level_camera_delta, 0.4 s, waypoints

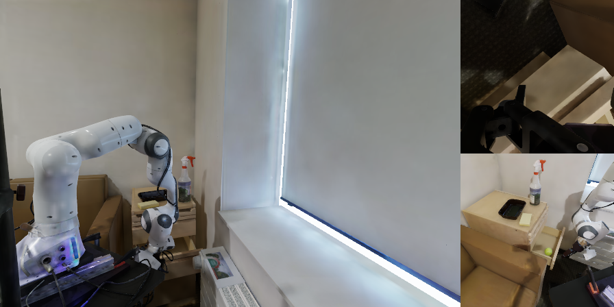R -400 743 1086, -35 89 31, -89 -41 18, 89. Camera 534, 0 13 99, 100 -3 0

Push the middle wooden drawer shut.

R496566500504499498499
